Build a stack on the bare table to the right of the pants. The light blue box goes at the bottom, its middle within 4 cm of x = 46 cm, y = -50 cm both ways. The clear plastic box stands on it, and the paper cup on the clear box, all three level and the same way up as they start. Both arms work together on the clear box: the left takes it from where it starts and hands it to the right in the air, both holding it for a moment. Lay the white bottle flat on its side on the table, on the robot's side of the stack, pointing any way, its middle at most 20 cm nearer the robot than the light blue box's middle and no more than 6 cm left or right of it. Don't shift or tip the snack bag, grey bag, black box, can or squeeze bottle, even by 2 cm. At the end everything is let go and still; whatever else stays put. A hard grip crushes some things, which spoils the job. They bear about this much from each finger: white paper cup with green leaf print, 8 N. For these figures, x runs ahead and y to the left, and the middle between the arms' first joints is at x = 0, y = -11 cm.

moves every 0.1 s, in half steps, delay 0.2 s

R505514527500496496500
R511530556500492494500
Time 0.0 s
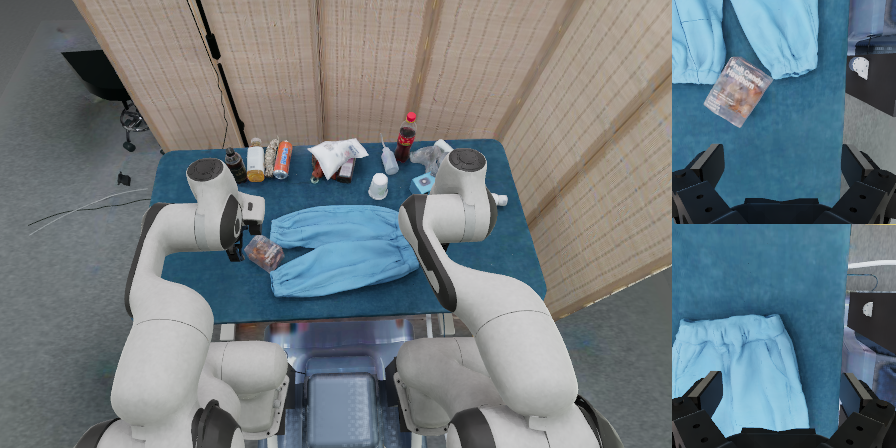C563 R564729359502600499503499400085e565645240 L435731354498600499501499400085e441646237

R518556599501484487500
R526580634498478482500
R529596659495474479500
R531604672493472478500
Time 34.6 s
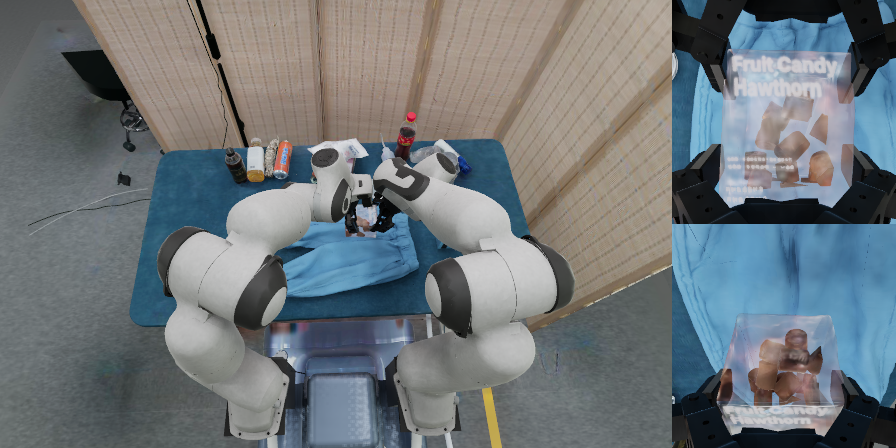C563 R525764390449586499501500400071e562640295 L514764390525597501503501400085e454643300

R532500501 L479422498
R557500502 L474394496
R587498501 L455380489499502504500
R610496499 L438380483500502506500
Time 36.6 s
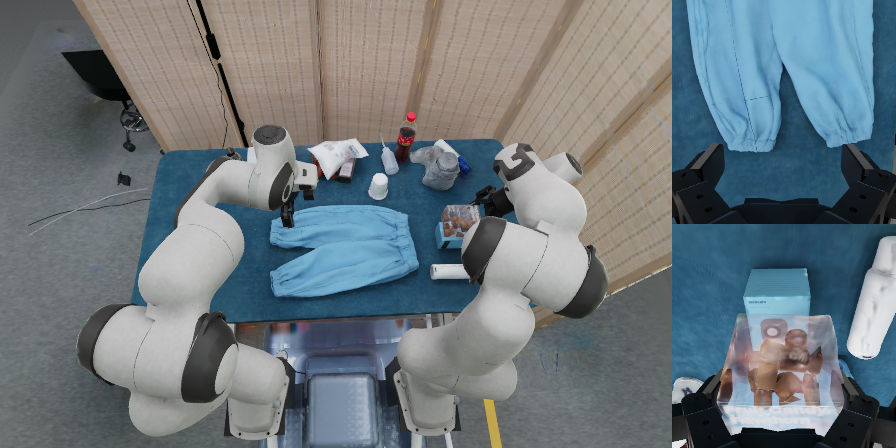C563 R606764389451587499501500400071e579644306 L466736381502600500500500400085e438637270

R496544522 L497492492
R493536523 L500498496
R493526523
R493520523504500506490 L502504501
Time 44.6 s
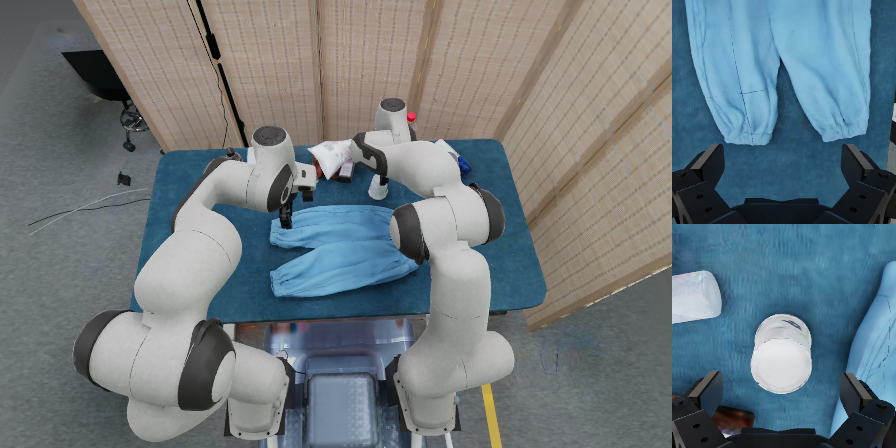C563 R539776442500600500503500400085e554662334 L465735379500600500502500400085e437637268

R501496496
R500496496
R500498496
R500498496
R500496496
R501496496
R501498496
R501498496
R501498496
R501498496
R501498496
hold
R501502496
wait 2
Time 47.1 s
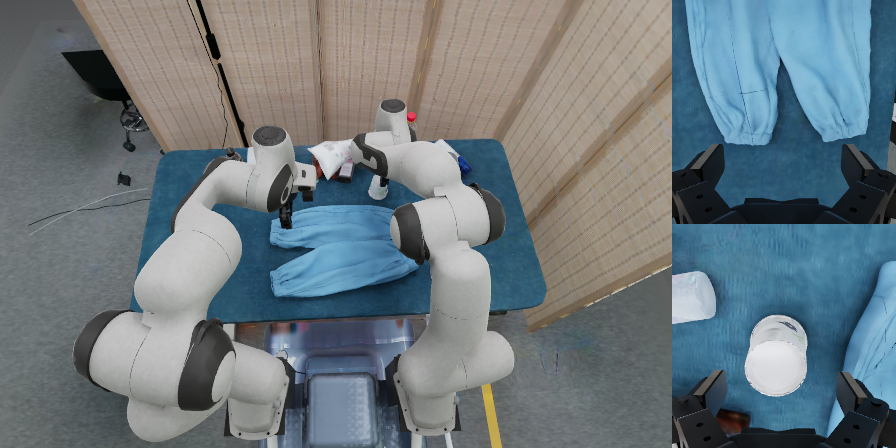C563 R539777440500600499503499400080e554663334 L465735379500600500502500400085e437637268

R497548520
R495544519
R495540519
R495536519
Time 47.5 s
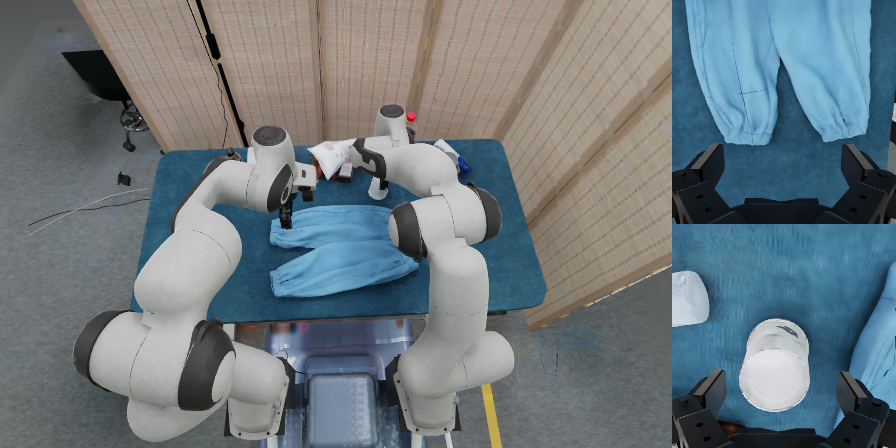C563 R539783440501600498503498400080e553665336 L465735379500600500502500400085e437637268

R496534516
R495534513
R496534511
R496532509
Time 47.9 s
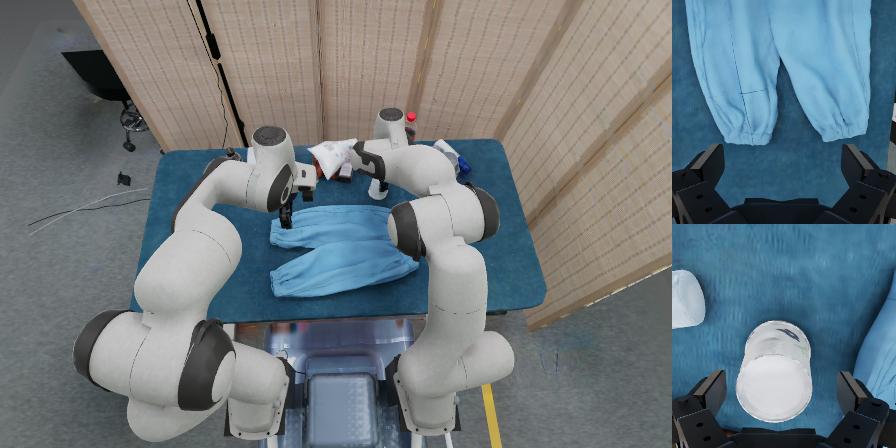C563 R539786441501600498503498400080e553666337 L465735379500600500502500400085e437637268

R496528509
R496524511
R495520513
R494518515
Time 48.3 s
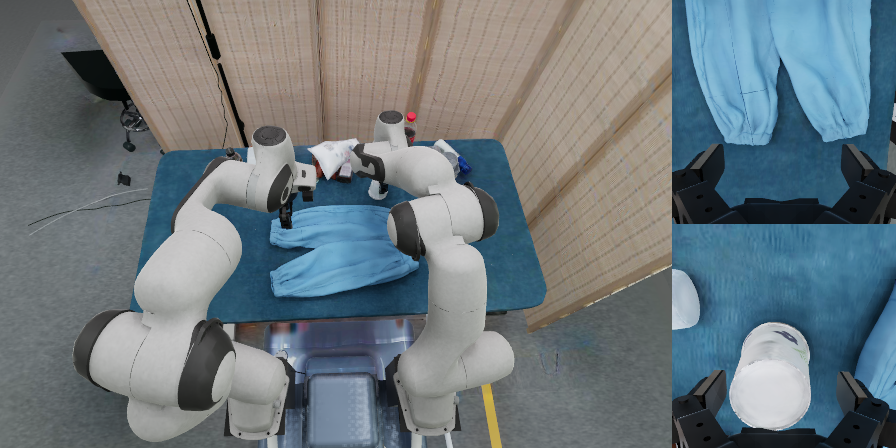C563 R539788440501600498503498400080e553667338 L465735379500600500502500400085e437637268

R496518516
R497516514
R498512512
R498506512
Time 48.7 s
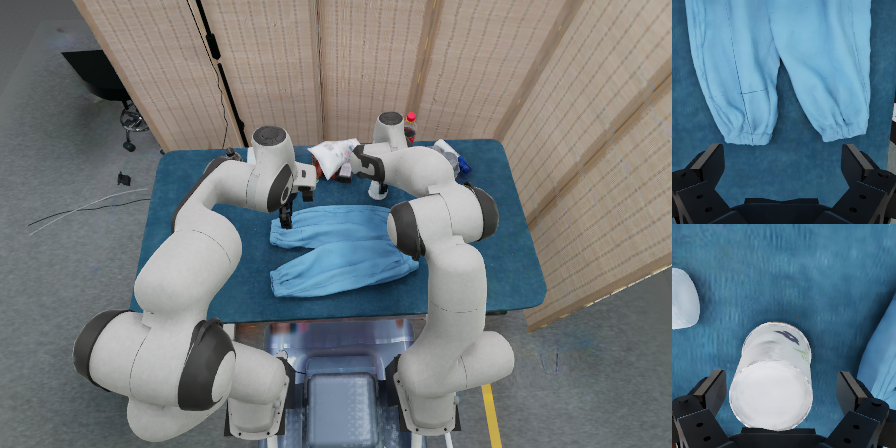C563 R539789440501600499503499400080e553667338 L465735379500600500502500400085e437637268

R496500509
R497496507
R497496503
hold
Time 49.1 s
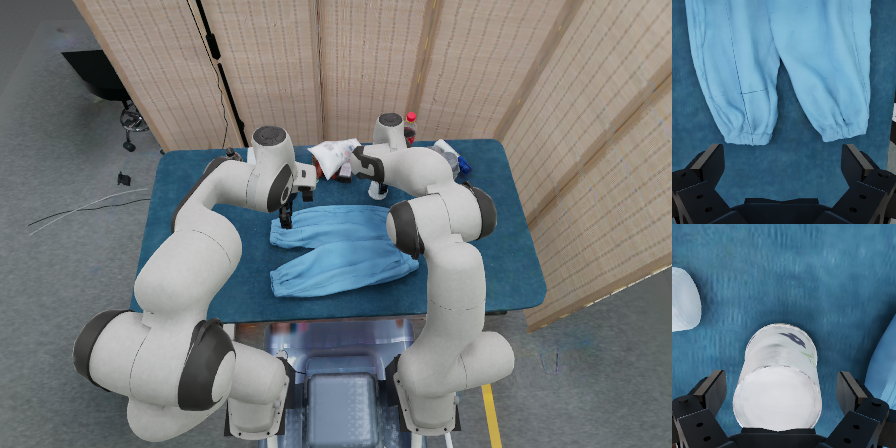C563 R539790442501600500503500400080e553668339 L465735379500600500502500400085e437637268

R500498496
R500500496
R500500496
R500500496
R500500496
R500500496
hold
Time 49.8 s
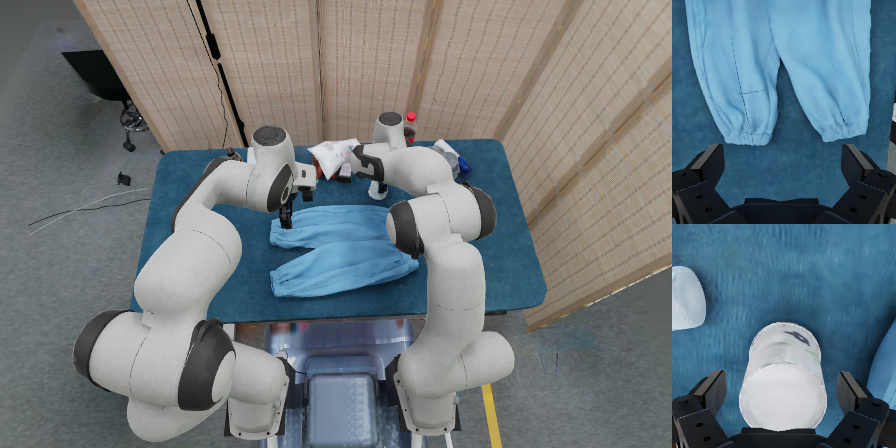C563 R539790442500600500503500400080e553669339 L465735379500600500502500400085e437637268

hold
hold
R500498500499500502479
R500498500499500502479
R500498500500500500481
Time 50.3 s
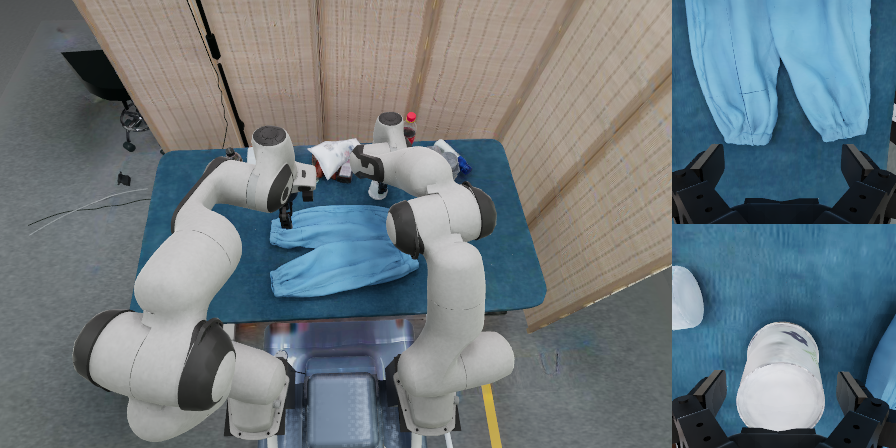C563 R539790442500600499502499400079e553669339 L465735379500600500502500400085e437637268

hold
hold
hold
hold
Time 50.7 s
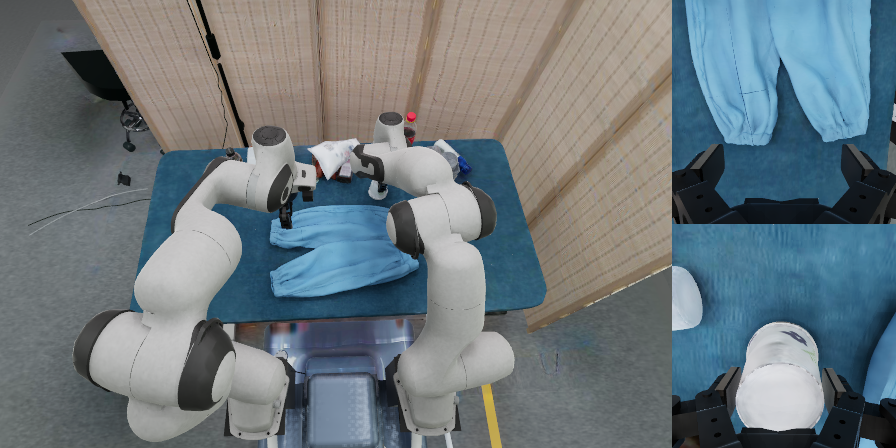C563 R539790442500600499502499400059e553669339 L465735379500600500502500400085e437637268

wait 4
R501506498
R501512498
R500516500
R499522502
R500526500
R500530500
R499524502
R500518504
R499512508
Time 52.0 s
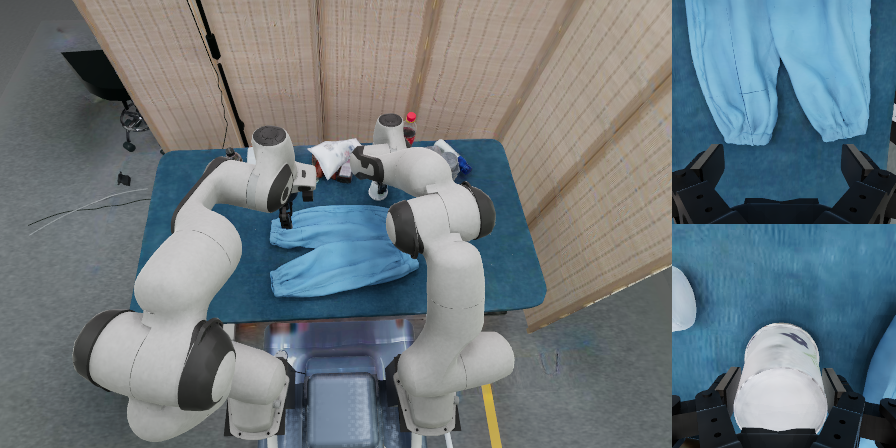C563 R539793441500600498502498400059e553669340 L465735379500600500502500400085e437637268

R499508508
R499508508
R500508506
R499508502
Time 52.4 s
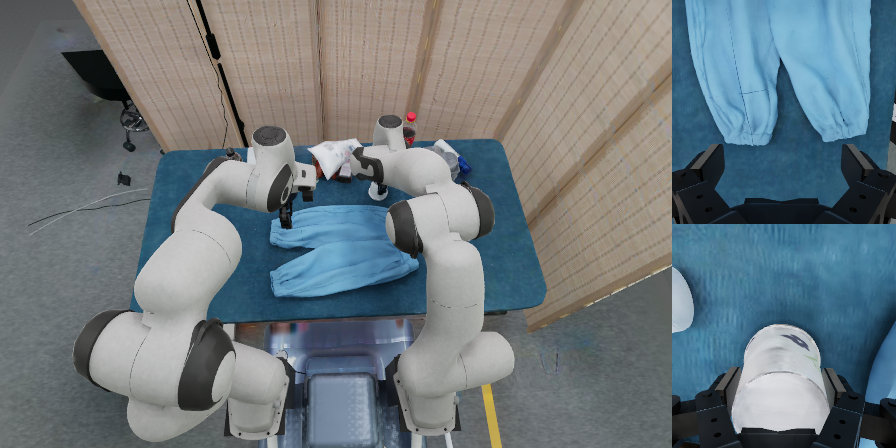C563 R539793441500600498502498400059e553670340 L465735379500600500502500400085e437637268

R499506502
R500506500
R500482500
R500456500
R500416500
R501376498
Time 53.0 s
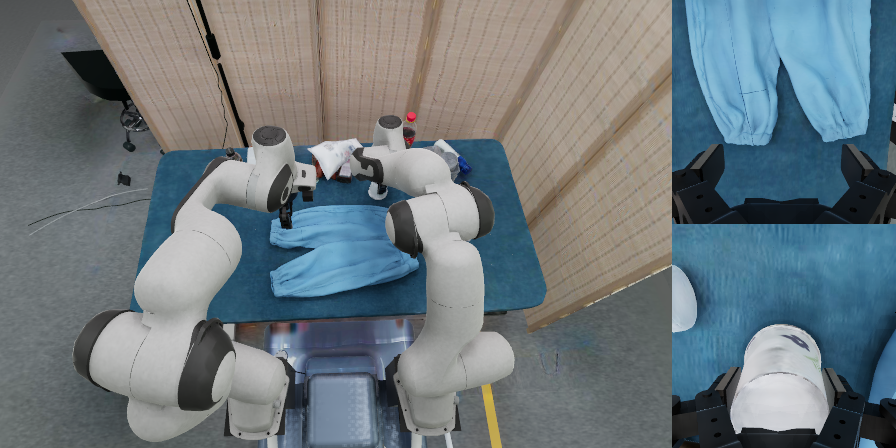C563 R539793442500600500502500400059e553669340 L465735379500600500502500400085e437637268

R502344488
R505326481
R517324468
R528332459
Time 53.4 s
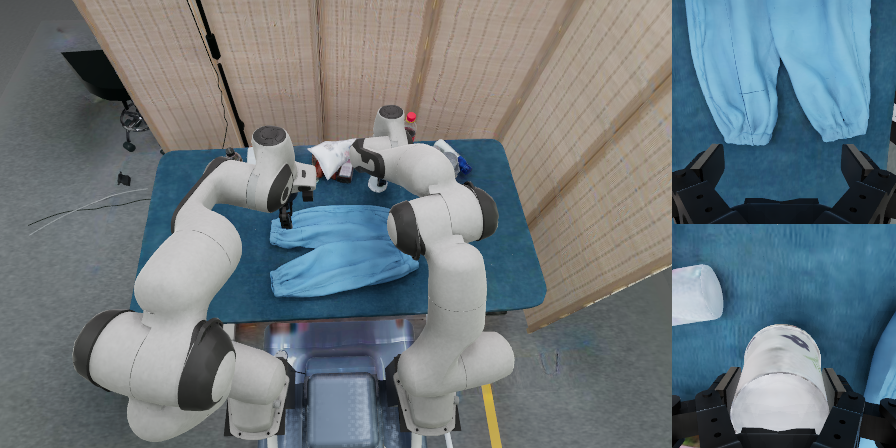C563 R538782445499600501502501400059e553666337 L465735379500600500502500400085e437637268

R537360452
R546384447
R541424454
R532456456495500496500
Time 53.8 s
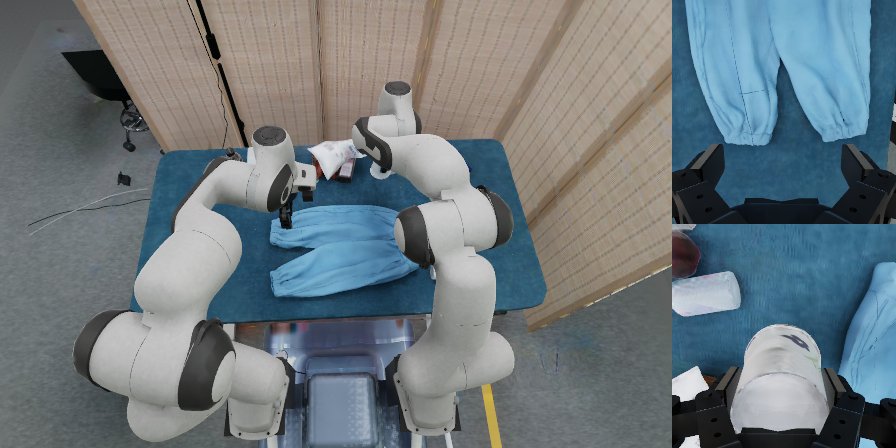C563 R539760443498600502502502400059e555658330 L465735379500600500502500400085e437637268

R523478462495500496500
R518486464495498496500
R517486468495498496500
R516482470
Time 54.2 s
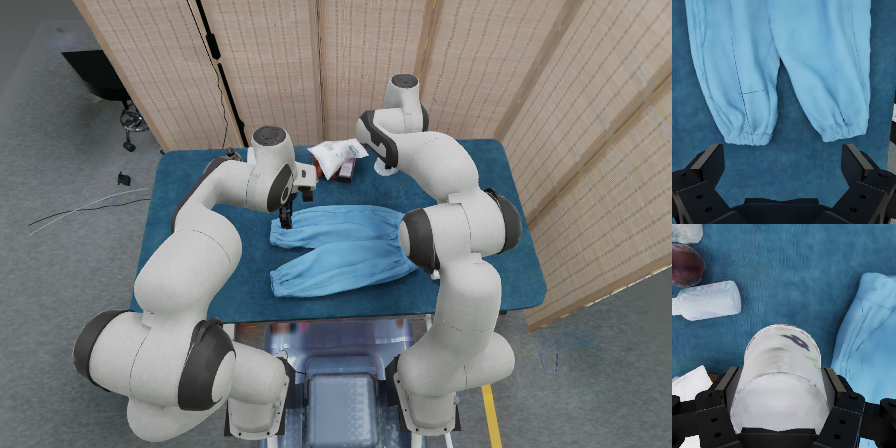C563 R542754442498600502502502400059e556655326 L465735379500600500502500400085e437637268

R514480473
R513480477
R510486485
R505494493
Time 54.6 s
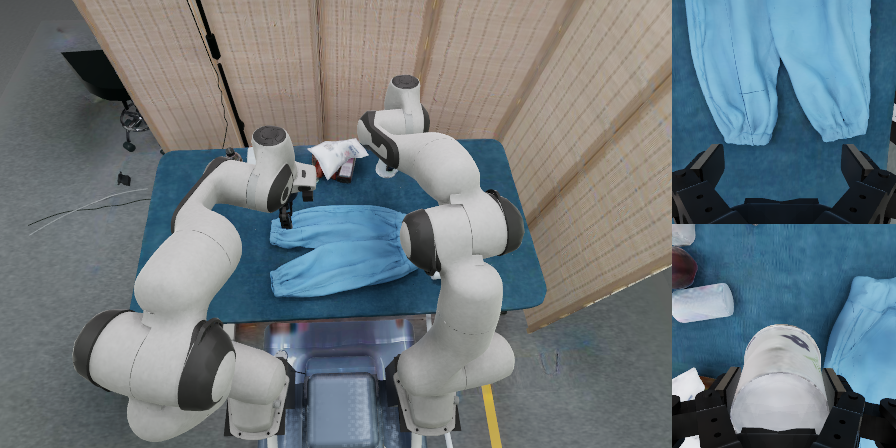C563 R543753439499600500503500400059e557654325 L465735379500600500502500400085e437637268

hold
R499508504
R498508506
R499506508
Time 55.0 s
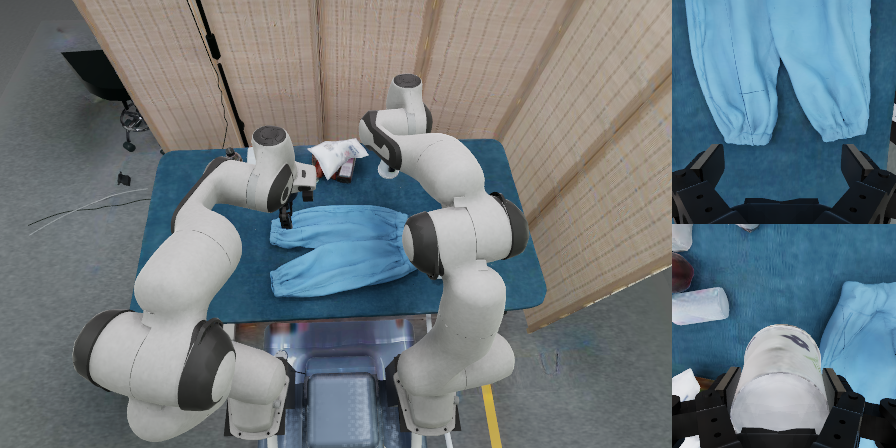C563 R544751437500600500503500400059e557652323 L465735379500600500502500400085e437637268

R498506510
R498504510
R498504510
R498504510
R498504510
R498502510
R498500510
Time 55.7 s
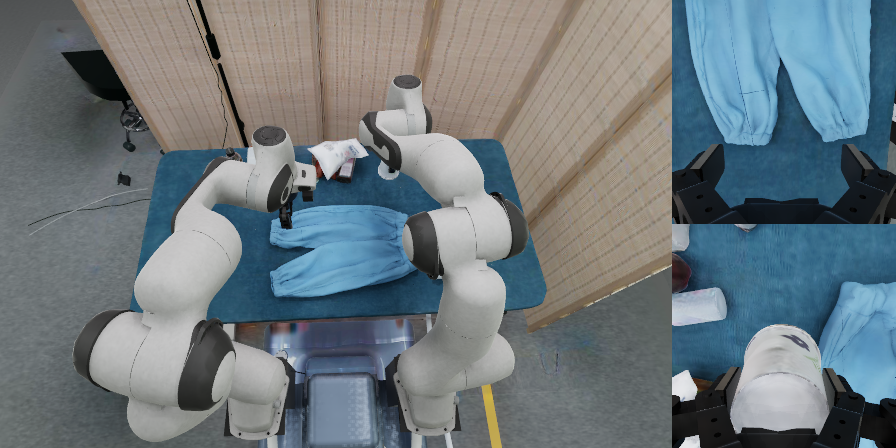C563 R544752436500600499503499400059e557652323 L465735379500600500502500400085e437637268

R497500507
R499498504
hold
hold
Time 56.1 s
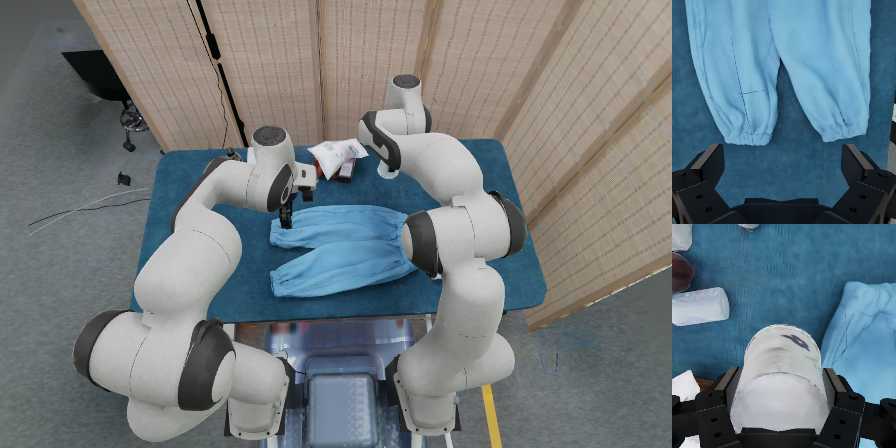C563 R544752438500600499503499400059e557653324 L465735379500600500502500400085e437637268

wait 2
R523496479
R545490460
R581484428
R609474400
R624466376
